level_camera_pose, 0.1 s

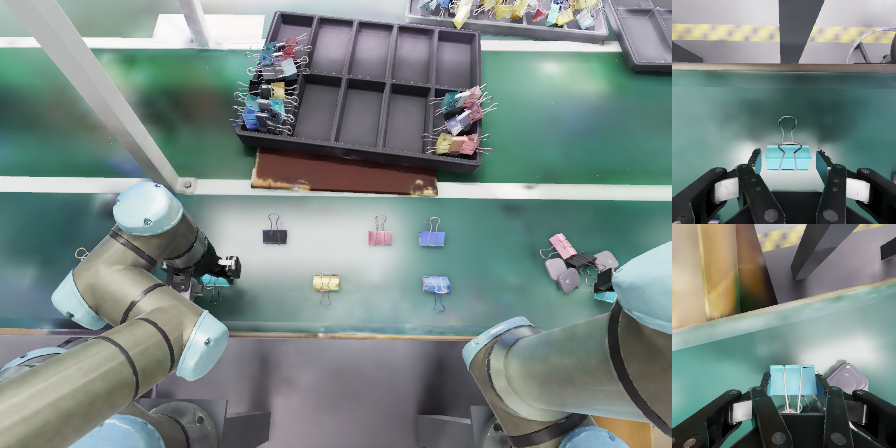R 547 740 200, -5 99 13, -97 -8 24, 52. L -253 753 232, 0 100 0, -100 0 2, 65. Camera 777, 0 90 43, 100 0 0
R637685300495599513403492524052 L437688308500600500400500502065

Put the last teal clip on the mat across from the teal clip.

R637682300496599514403492524012 L437687308500600500400500502065
